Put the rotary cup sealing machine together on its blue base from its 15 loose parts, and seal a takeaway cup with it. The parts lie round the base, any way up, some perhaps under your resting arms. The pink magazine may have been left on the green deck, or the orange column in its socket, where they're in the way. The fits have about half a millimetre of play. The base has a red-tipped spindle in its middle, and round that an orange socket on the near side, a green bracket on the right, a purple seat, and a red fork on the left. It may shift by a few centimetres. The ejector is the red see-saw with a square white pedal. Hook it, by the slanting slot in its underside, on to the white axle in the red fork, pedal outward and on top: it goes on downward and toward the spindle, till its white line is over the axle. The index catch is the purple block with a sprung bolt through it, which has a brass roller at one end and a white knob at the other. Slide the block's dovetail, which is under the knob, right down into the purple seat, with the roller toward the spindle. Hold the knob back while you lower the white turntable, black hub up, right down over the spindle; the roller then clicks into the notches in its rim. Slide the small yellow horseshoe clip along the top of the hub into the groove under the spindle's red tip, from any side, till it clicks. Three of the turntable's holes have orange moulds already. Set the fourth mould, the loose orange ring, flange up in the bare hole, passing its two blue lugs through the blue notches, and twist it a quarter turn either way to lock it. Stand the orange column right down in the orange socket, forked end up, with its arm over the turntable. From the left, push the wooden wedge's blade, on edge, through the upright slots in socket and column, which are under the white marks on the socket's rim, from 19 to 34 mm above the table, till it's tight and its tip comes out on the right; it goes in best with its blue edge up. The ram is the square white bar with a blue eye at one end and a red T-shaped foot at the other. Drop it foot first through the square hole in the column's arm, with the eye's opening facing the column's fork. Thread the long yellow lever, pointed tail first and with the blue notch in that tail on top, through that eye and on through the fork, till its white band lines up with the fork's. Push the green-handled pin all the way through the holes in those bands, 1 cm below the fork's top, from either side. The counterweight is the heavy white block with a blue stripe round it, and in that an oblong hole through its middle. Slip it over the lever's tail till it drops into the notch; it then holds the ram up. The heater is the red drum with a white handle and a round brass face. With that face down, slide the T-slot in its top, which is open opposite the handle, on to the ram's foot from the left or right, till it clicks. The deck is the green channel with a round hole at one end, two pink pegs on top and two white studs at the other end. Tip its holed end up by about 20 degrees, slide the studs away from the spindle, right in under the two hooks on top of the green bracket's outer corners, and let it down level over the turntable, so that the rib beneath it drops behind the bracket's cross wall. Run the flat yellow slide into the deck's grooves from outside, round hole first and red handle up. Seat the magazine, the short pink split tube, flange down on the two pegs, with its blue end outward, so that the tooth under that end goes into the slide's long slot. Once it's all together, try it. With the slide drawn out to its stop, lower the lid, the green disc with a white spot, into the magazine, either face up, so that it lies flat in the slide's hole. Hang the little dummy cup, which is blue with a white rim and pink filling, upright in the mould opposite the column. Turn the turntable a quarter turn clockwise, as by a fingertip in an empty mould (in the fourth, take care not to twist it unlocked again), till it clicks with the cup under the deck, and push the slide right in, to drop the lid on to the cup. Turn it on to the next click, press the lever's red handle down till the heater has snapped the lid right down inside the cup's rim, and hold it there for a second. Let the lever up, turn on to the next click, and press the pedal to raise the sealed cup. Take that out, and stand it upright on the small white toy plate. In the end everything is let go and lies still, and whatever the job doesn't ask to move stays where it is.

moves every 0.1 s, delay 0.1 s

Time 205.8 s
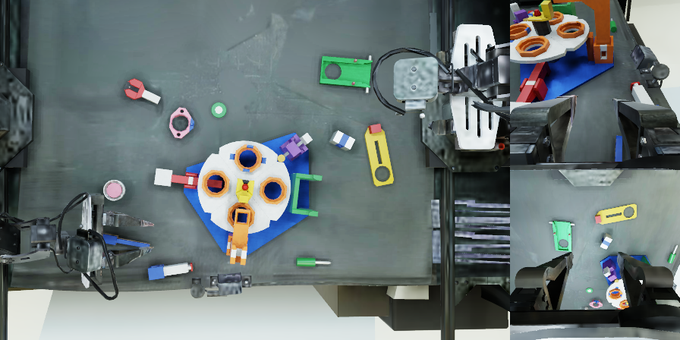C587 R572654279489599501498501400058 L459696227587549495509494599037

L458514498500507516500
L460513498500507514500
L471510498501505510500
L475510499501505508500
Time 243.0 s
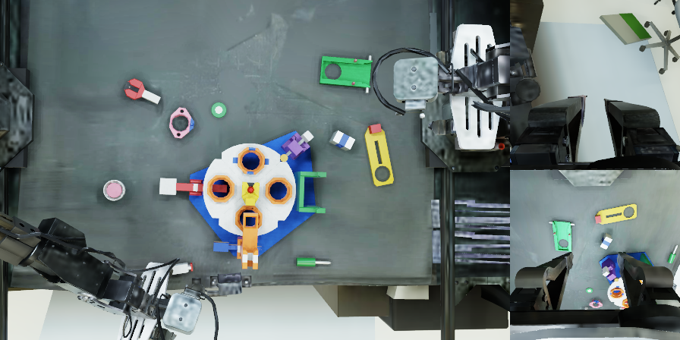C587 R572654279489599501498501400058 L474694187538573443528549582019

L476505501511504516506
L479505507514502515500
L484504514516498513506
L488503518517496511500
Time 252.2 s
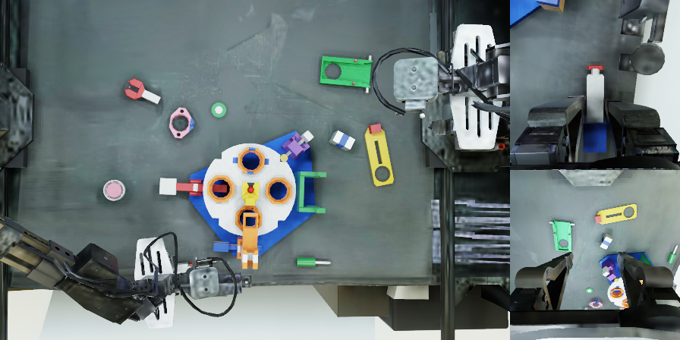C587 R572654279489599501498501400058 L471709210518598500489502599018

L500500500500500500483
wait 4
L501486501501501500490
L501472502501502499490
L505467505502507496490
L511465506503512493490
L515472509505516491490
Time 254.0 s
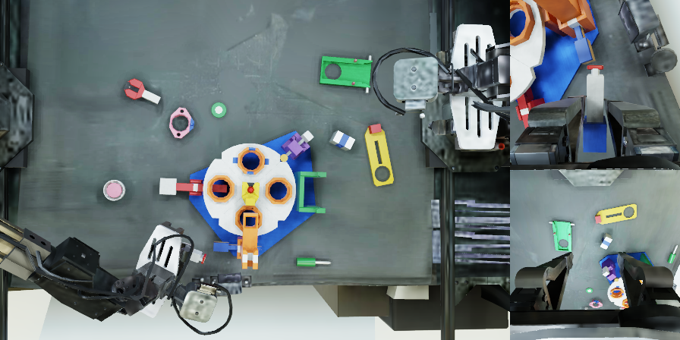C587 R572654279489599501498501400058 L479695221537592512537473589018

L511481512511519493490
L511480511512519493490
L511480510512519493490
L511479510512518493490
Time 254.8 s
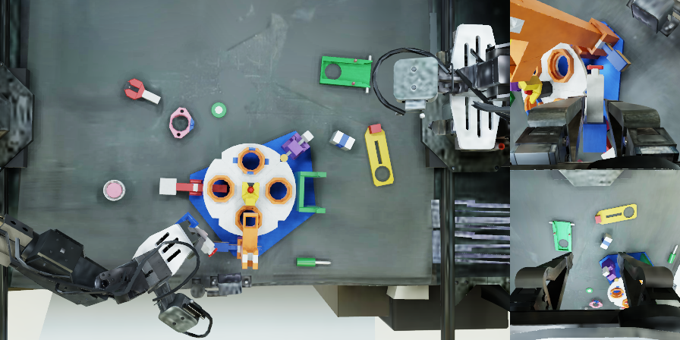C587 R572654279489599501498501400058 L487685229557580518566443549018

L509479508513517494490
L508479508514517494490
L508479507514517494490
L507479506514516494490
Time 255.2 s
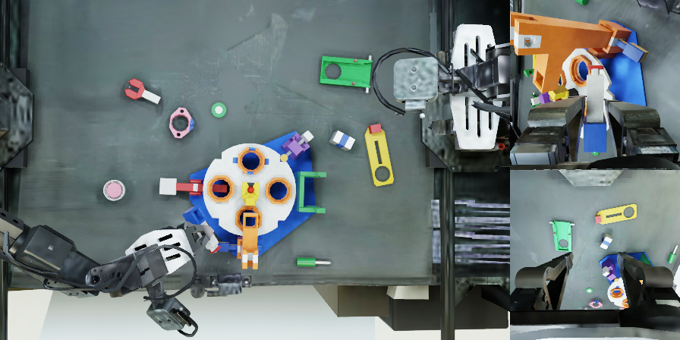C587 R572654279489599501498501400058 L490679231565574519570433523018

L507479506514516494490
L507479505515516494490
L506480505515516495490
L505480504516516495490
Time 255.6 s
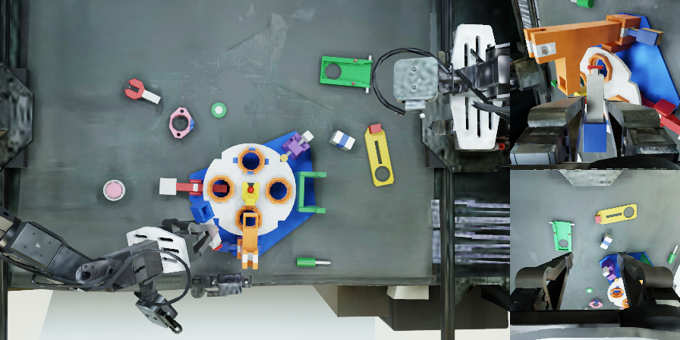C587 R572654279489599501498501400058 L492675232571568519569428499018

L505480504516515495490
L504480503516515494490
L504480503515515494490
L503481503516514495490
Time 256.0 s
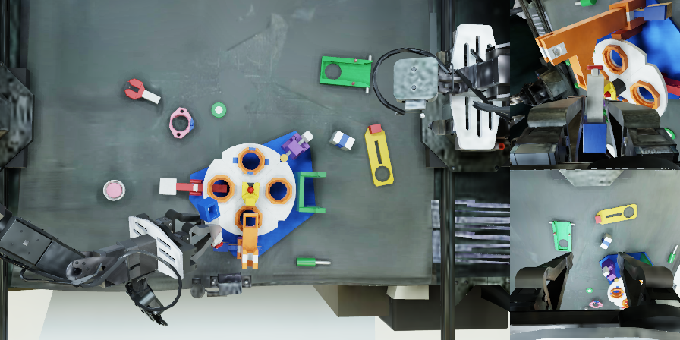C587 R572654279489599501498501400058 L493670233578560518562427471018

L503481502517514495490
L502481502517514495490
L502481501517514495490
L502482501517513495490
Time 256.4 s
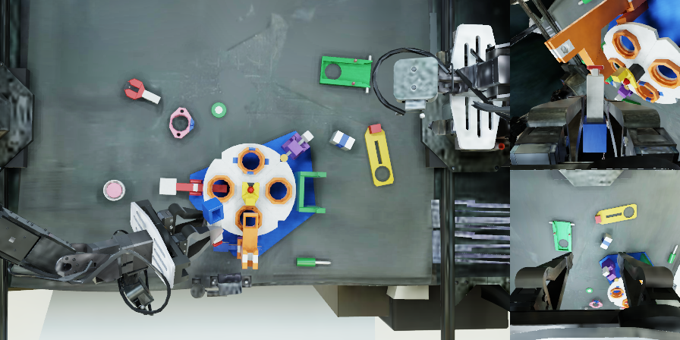C587 R572654279489599501498501400058 L494664233584553515551434445018

L501482501517513495490
L500483500517513495490
L500483500518513495490
L500484500518512494490
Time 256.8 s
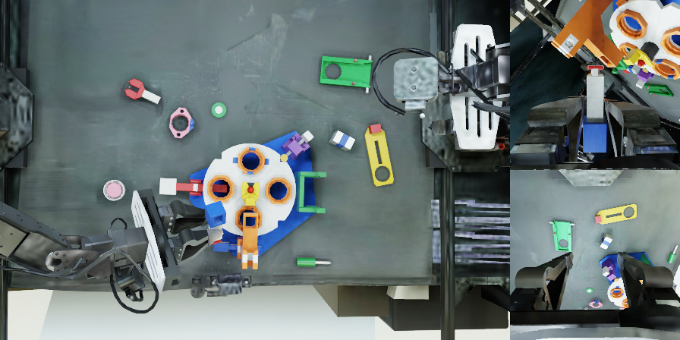C587 R572654279489599501498501400058 L494660233588545511538446425018

L499484500518512494490
L498485499519512495490
L497485498519512495490
L497486499519511494490
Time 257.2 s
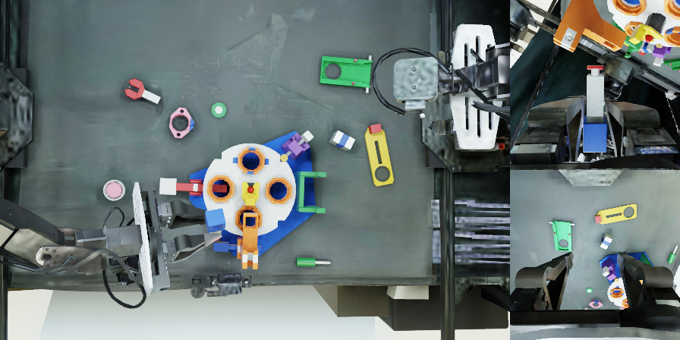C587 R572654279489599501498501400058 L494655232592538507522463410018

L497486498519511494490
L497486498519511494490
L497488498519510495490
L502492498517509495490
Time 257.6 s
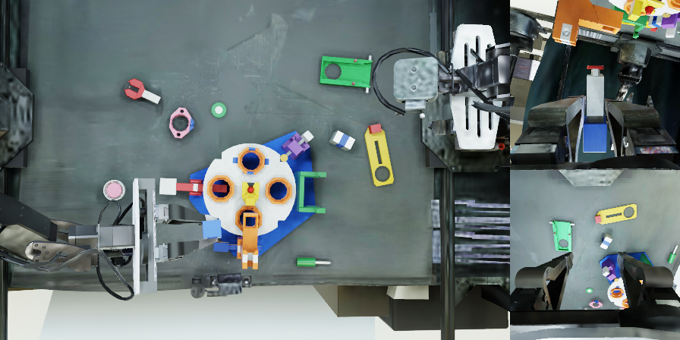C587 R572654279489599501498501400058 L493652231595531502507484401018

L508496498515508495490
L517505498510505497490
L523514498507503498490
L523512497503501499490
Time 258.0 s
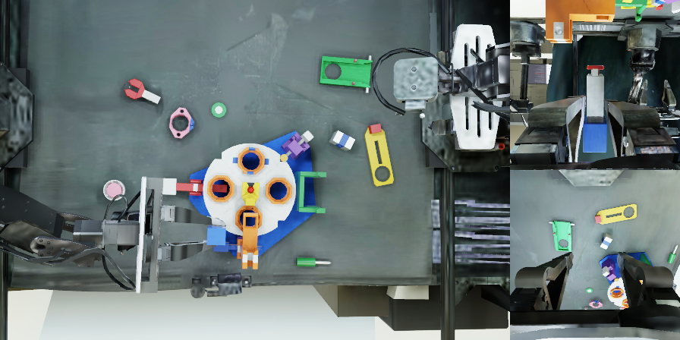C587 R572654279489599501498501400058 L497653230596527498498501400018

L521508497
L517506498
L515506498
L513504498
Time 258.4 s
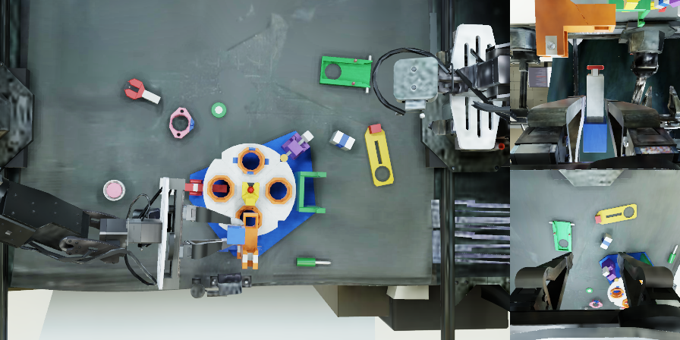C587 R572654279489599501498501400058 L502657230596527498497502400018

L511503498
L510501498
L510501499
L510502499
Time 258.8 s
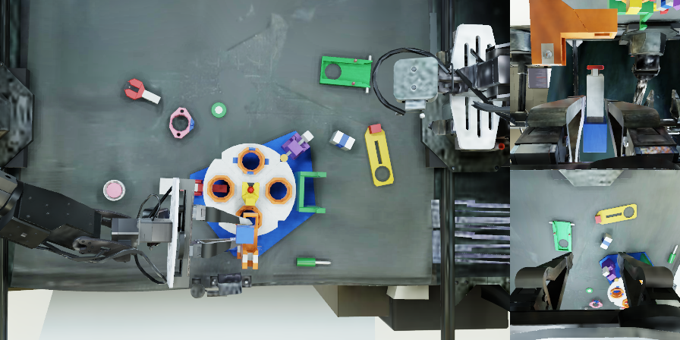C587 R572654279489599501498501400058 L505659230596527498497502400018

L509501499
L507499498
L504497499
L503496499
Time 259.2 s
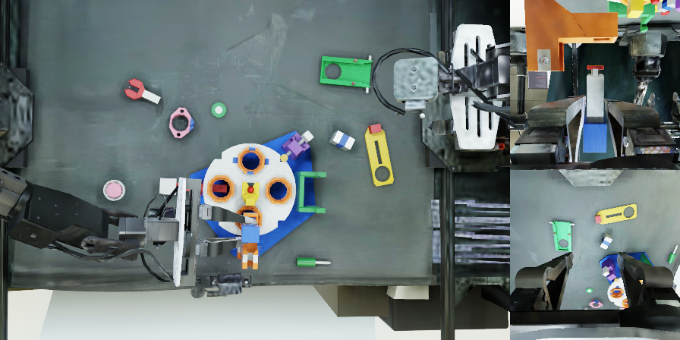C587 R572654279489599501498501400058 L506661230596527498497502400018

L503495499
L503496499
L503496499
L503495499
L503496499
L502497500
L502498500
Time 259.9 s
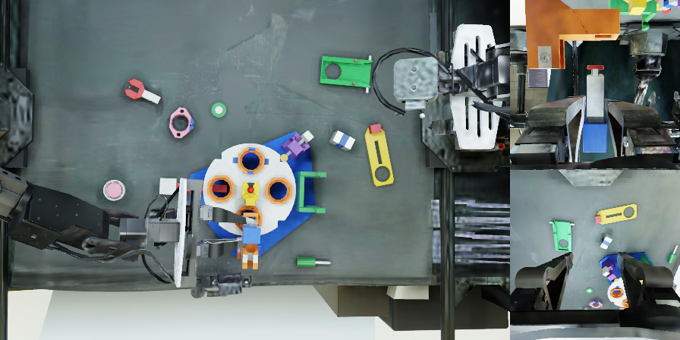C587 R572654279489599501498501400058 L507660230596526498497502400018

hold
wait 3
L500502501
L500505502
L500507503
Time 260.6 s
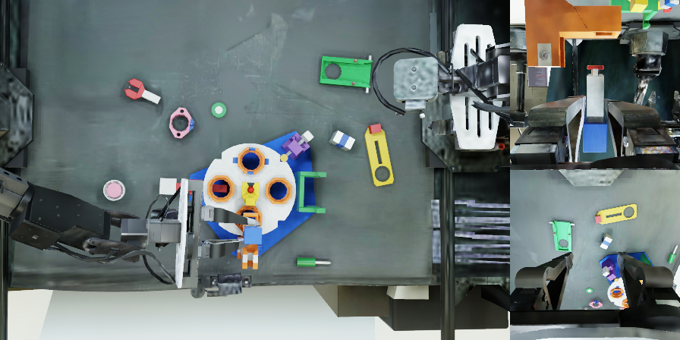C587 R572654279489599501498501400058 L507660230597526498497501400018

L500509504
L499510504
L498512505
L497511504
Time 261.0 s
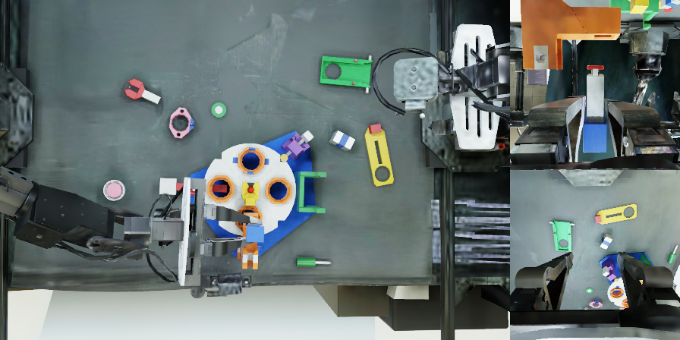C587 R572654279489599501498501400058 L508661230597525497497500400018

L497509503
L497507502
L497506502
L497507503
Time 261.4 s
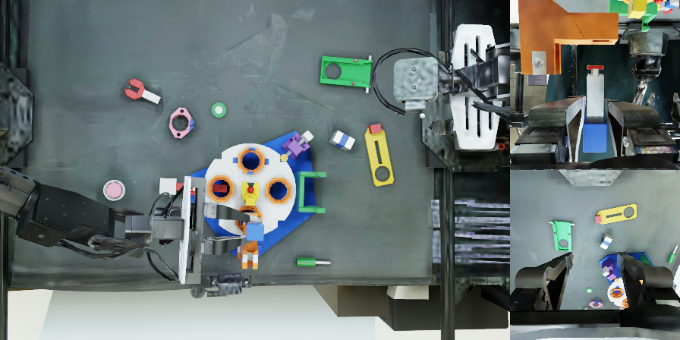C587 R572654279489599501498501400058 L508662231597525498497501400018

L497506502
L497506503
L497506502
L497506502
L497506502
L497506502
L497506502
L497505501
L499502501
hold
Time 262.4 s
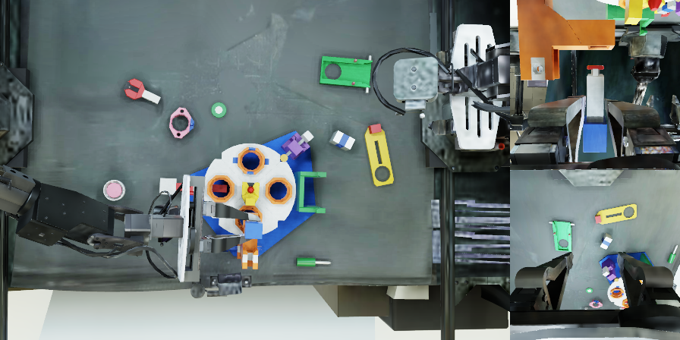C587 R572654279489599501498501400058 L508663231597526498497501400018

hold
L499495497
L498489496
L499491496
L499491495
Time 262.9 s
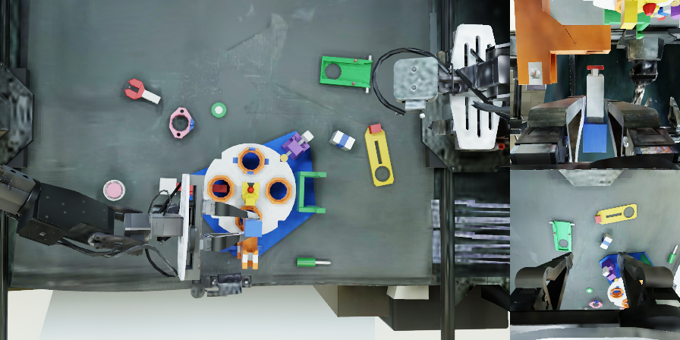C587 R572654279489599501498501400058 L507664232596528499498502400018

L501493496498501498490
L500496497
L500498498
hold
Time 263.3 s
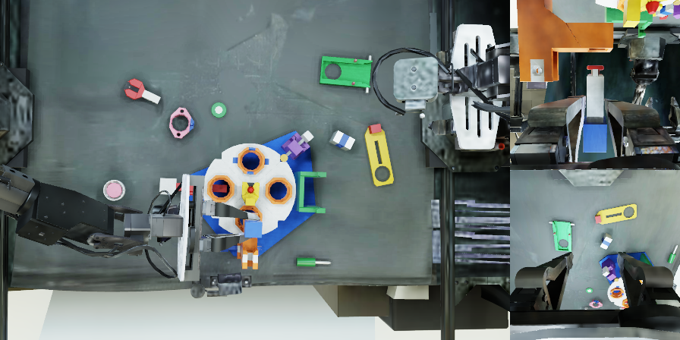C587 R572654279489599501498501400058 L507663231596527498498501400018

hold
hold
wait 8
L500494498
L500488496
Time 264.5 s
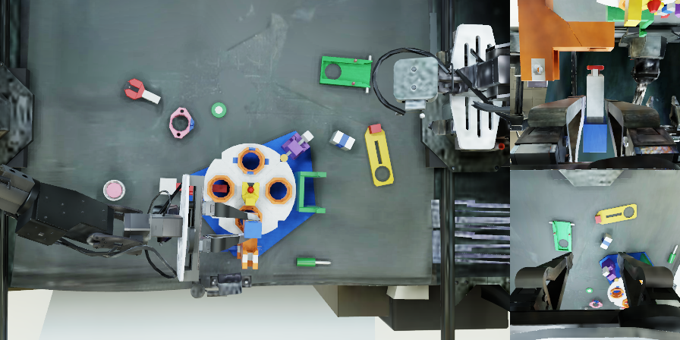C587 R572654279489599501498501400058 L507663231596527498497501400018

L500490496
L501490495
L500493496499501497490
L501495497499501497490
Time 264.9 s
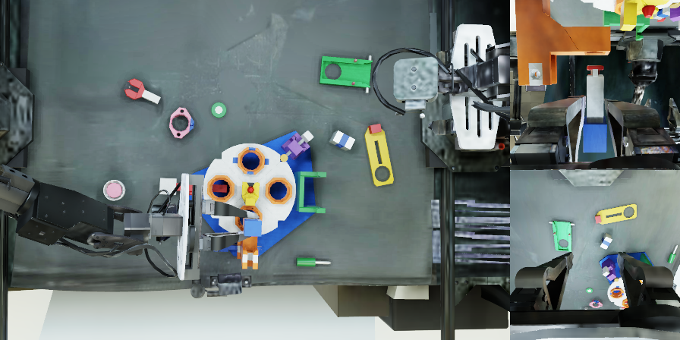C587 R572654279489599501498501400058 L507664232596528499498501400018

L501499498
hold
hold
hold
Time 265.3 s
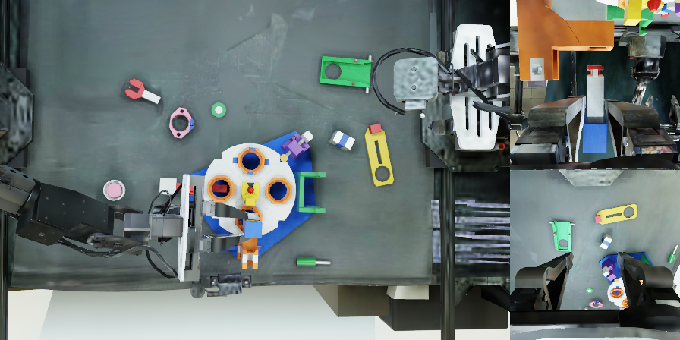C587 R572654279489599501498501400058 L507663231597526498497501400018

hold
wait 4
L499501501
L499502501
L499503501
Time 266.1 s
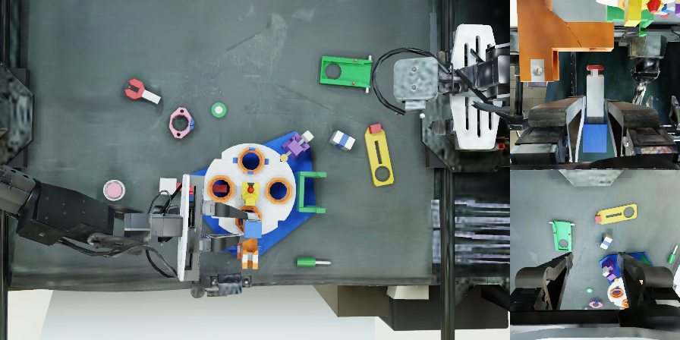C587 R572654279489599501498501400058 L507663231597526498497501400018

L499503502
L500503503
L500504503
L500505502
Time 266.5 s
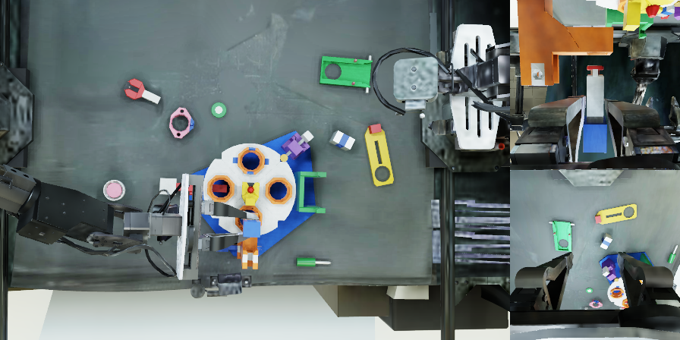C587 R572654279489599501498501400058 L507664231597526497497501400018

L500505501
L501505501
L501506501
L500506500
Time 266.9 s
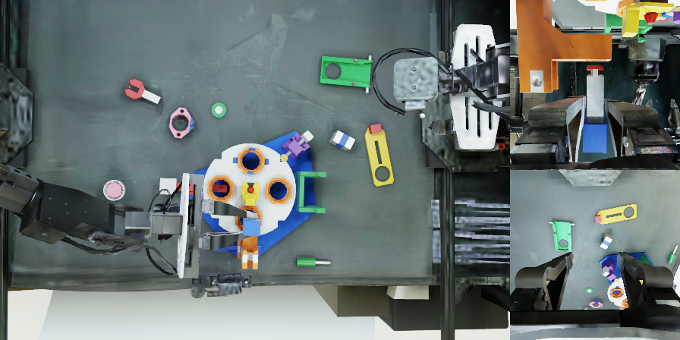C587 R572654279489599501498501400058 L507666232597526497497501400018

L500506501
L500507501
L501508501
L501509501
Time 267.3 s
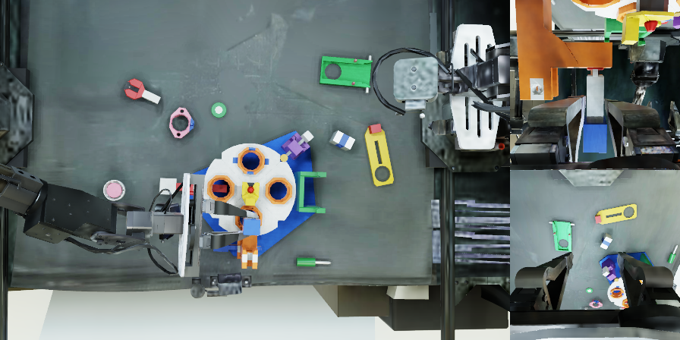C587 R572654279489599501498501400058 L507668232597525498497501400018

L500509500
L499505500
hold
hold
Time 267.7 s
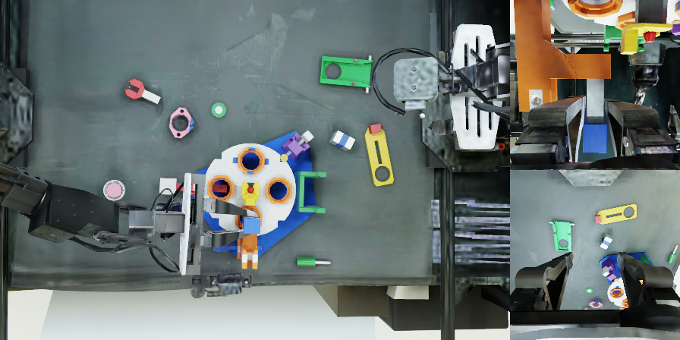C587 R572654279489599501498501400058 L507670232597526498497501400018

hold
L500504499
L500506499
L500508499
L500508499
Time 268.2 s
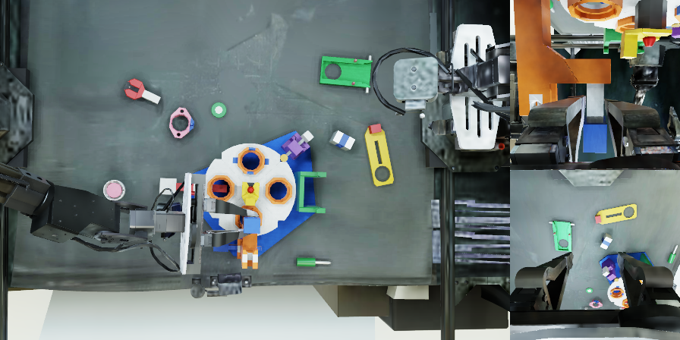C587 R572654279489599501498501400058 L507671232597526498497501400018

L500508499
L500508499
L500506499
L500502499
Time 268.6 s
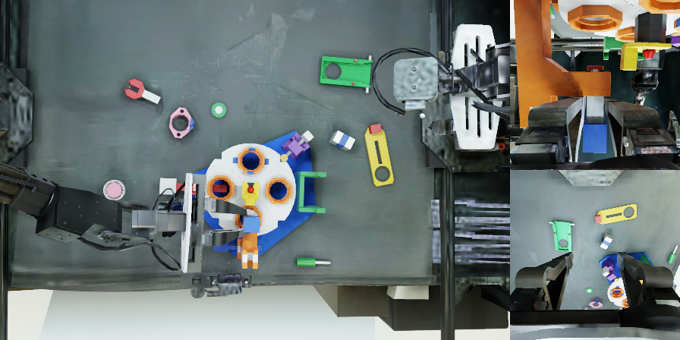C587 R572654279489599501498501400058 L507674232597526498497501400018

hold
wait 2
L499499499500500500514
L499500499500500500509
L499499499499500500506
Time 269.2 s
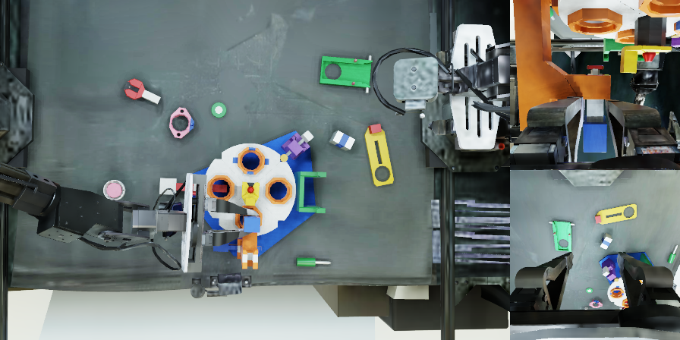C587 R572654279489599501498501400058 L507675232597526498497501400027

L499500499
hold
hold
hold
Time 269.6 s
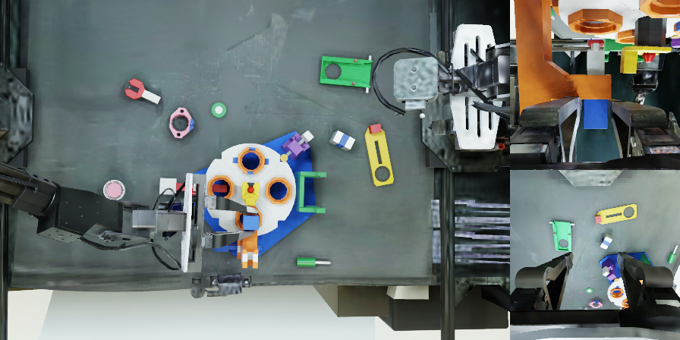C587 R572654279489599501498501400058 L507675232597526498498500400026

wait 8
R487504494501501500500 L490497500
R474509488501502501500 L479494501
R468510484502502501500 L474489501
R467510481502502502495 L476486503499499499500
R467510478502502503495 L480486507498497499500
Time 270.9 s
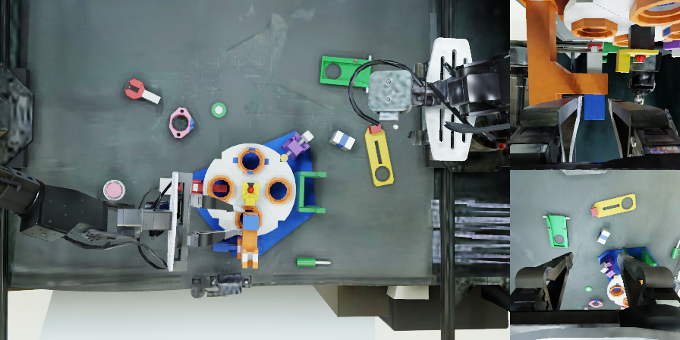C587 R564658275490599503495502400057 L501674233596527498498500400026

R469510478502501503500 L483487509498496498500
R471511475502500504500 L489486513495493498500
R471512473501500504500 L494485518493491498500
R473511473501500504500 L497485520493491498500
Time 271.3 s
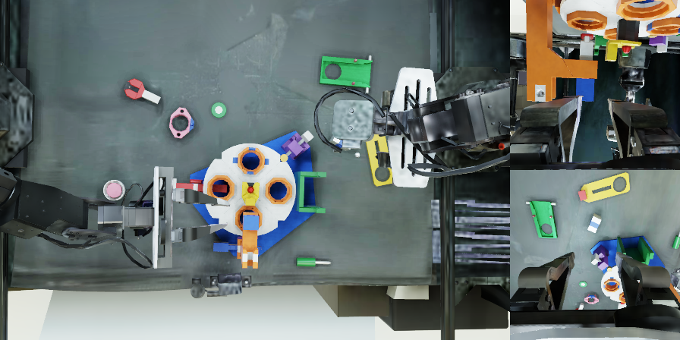C587 R554663268488599506493505400053 L496670236597525503504495400026

R476512472501501504495 L499486522492490498500
R477512470501501505495 L500486525491488497500
R479511470500500505500 L502487528491487497500
R481512468500499505500 L501487529490487497500
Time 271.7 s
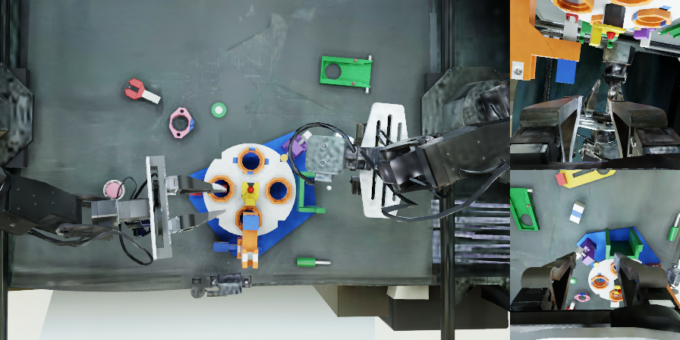C587 R547669258485599507491506401049 L496666242596524511515486402026

R482513467500500505500 L501486529489487497500
R484512467500499505500 L501487528490487498500
R486512466499499505495 L500487528490487498500
R487513465498499505495 L499486527490487497500
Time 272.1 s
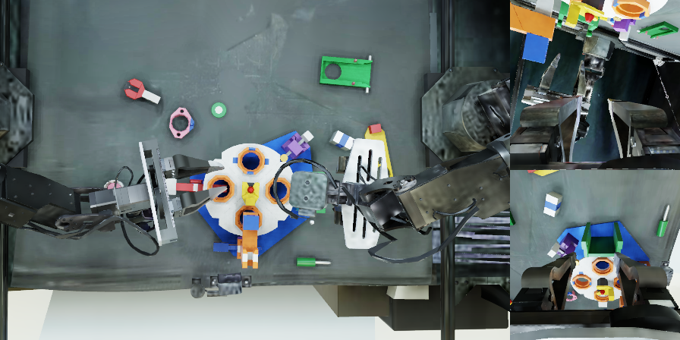C587 R541676247482598508491506401048 L495663251594524523528475407026

R489513467499499504500 L500485526490488496500
R491513465499499504500 L499485526489487496500
R493513463498499505500 L498486527489487496500
R494512464498498505500 L498485525489487496500
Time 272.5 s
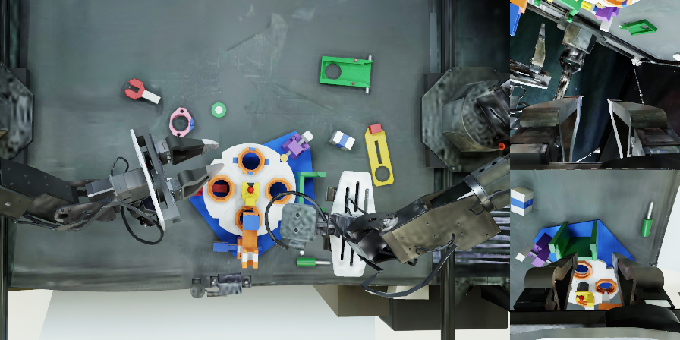C587 R538684234479598507490505401045 L494660260590525534542464417026

R497513463497498505495 L497486525489487496500
R498513463497498505495 L496487526489487495500
R498512465497498504500 L496488524490488496500
R500514465497498504500 L495488526489486496500
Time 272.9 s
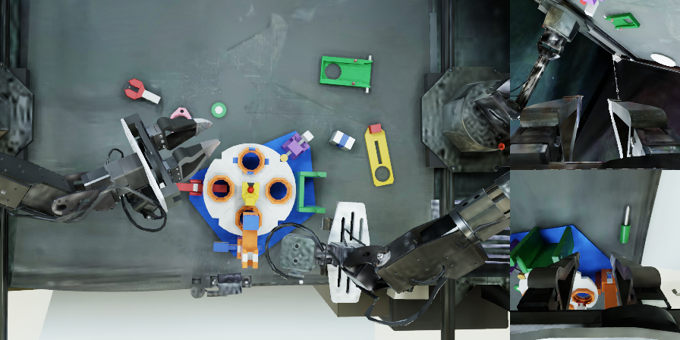C587 R538690224477597505492503400040 L492657267586527543551455427026

R500516466497498504500 L493489527487485496500
R500511472498498504500 L494490522489488496500
R498512481498498503500 L492489523488487495500
R494514487498499503500 L490490525487485495500
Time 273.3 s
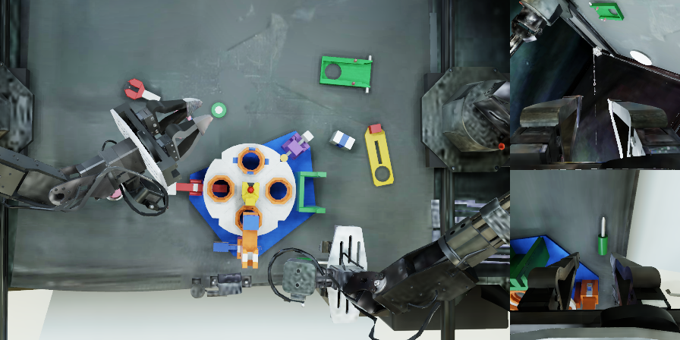C587 R539698215475597504493502400040 L489656275580530552559445441026

R494508492498500503500 L487491528485482495500
R496500496 L486491529485482495500
R498494497 L484492527484482495500
R499493497 L483494526484482495500
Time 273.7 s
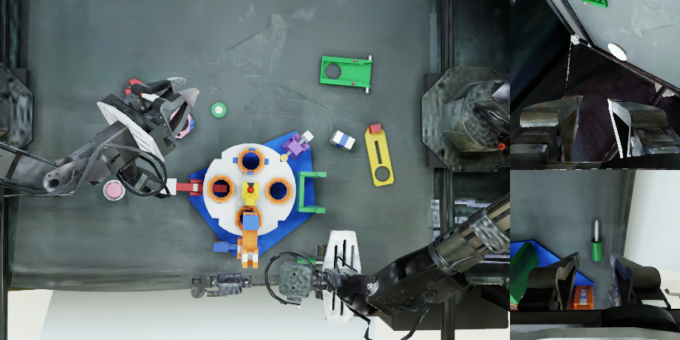C587 R538702213474597503493501400040 L484654284570536562566435463026

R499493498 L482495523484482495500
R499493498 L481496522484482495500
R499493497 L481497519484482496500
R499493497 L480498518484482496500
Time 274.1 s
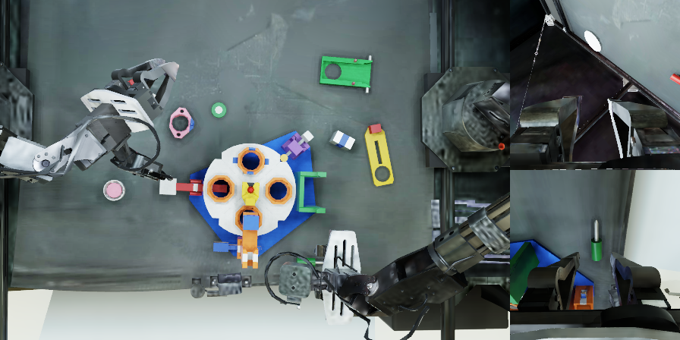C587 R538702213474597503493501400040 L476654292558546568569428489026

R499492497 L480498515484482496500
R499492497 L480499513484482496500
R499492497 L479499511484483496500
R499493498 L479500509484483496500
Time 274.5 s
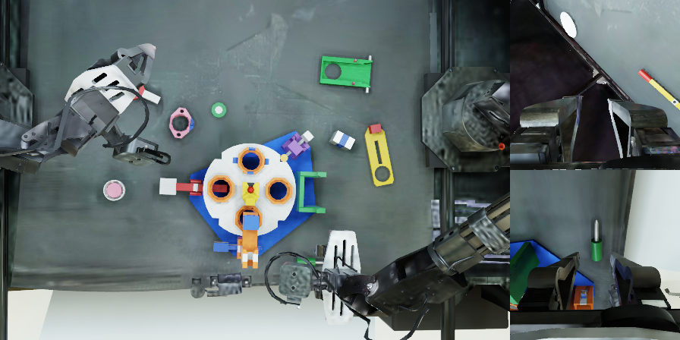C587 R538702213474597503493501400040 L468655298544557569566427517026

R499493498 L479500506484483496500
R499496499 L479501504484483496500
R499496499 L480500502483483496500
R499496499 L480501500483484496500
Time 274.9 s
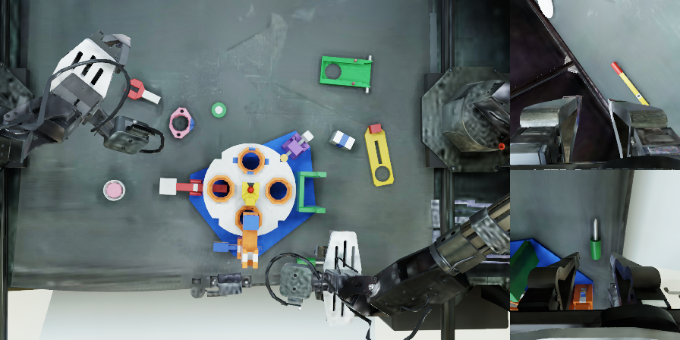C587 R538702212473596503493501400040 L459656300532568566558431543026

R499496499 L480501498483484497500
R499496499 L481500496483484497500
R500497499 L481500493483484497500
R499496499 L482499491483484497500
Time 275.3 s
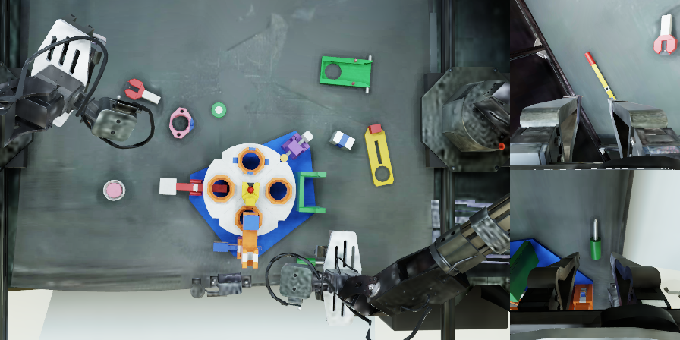C587 R538702212473596503493501400040 L449658299520581555545442568026

R499496499 L482498488482485497500
R500497499 L482498487482485498500
R500497499 L484497485481486498500
R499496499 L484496483481486498500
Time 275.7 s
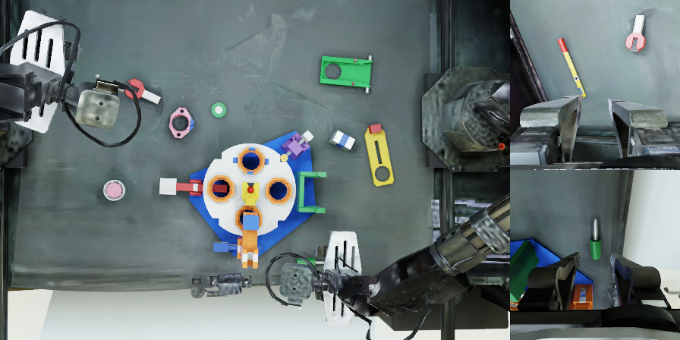C587 R538702212473596503493501400040 L442658296514590542532456584026

R500497499 L485495481481486498500
R499496499 L485493479481487499500
R499496499 L487492479482488499500
R499496499 L490491480484490499500
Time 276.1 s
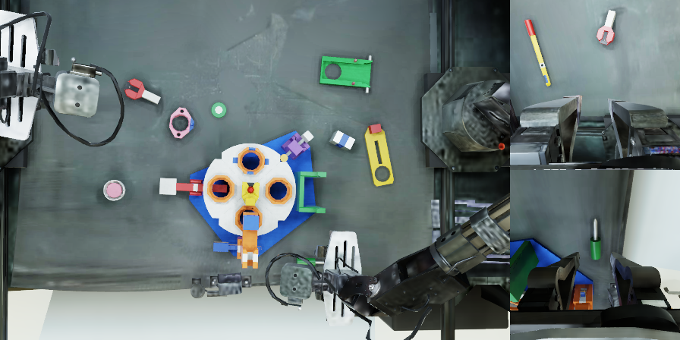C587 R538702212473596503493501400040 L434658290509597523517476596026

R499496499 L494492483486492499500
R500497499 L496493486489494499500
R500497499 L499492489491495498500
L500493491493496498500
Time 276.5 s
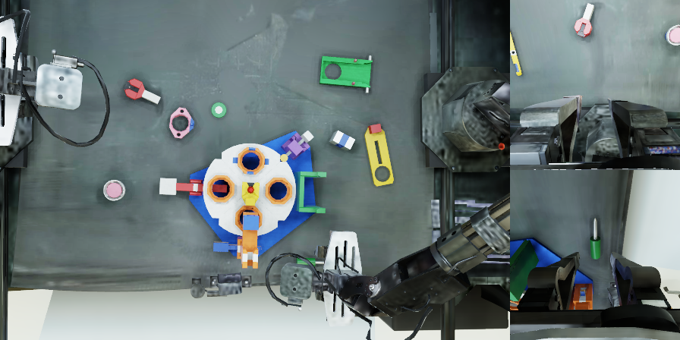C587 R538701212473596502493500400040 L430656284507599507508492599026

L501493493494496499500
L501494493494496499500
L502494493494496499500
L502494493494497499500
